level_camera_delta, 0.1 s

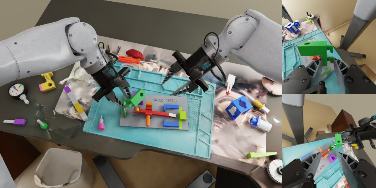R 83 582 337, -70 66 -28, -67 -46 59, 39. L -48 646 316, 51 77 -39, -66 6 -75, 24. Camera 790, 0 88 48, 100 0 0

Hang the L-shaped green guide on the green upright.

R501501500500500500501 L519501497497502495476
